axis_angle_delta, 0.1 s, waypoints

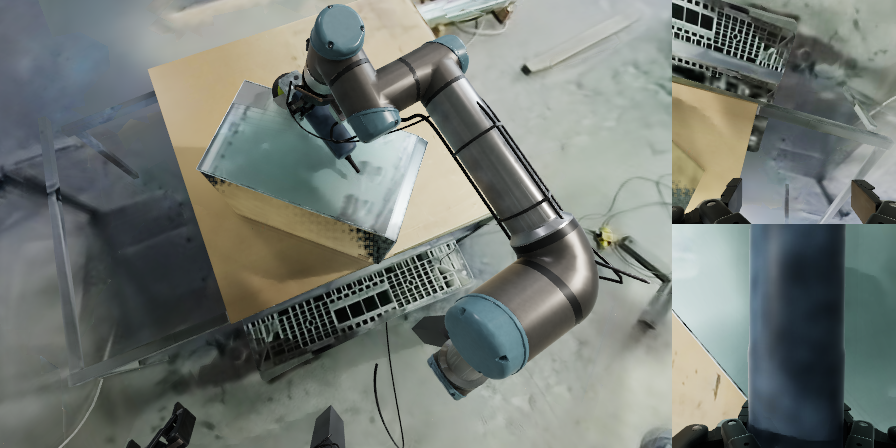R 714 -266 420, 34 -3 -94, 6 100 0, 66. L 379 357 424, 48 -1 -88, 2 100 0, 88. Camera 306 7 1075, 22 -19 -96, -65 -76 0

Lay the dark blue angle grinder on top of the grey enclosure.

right position: 1.7 7.7 -0.9; rotation: 0.00 0.01 1.00 4.0; gripper: 2.6
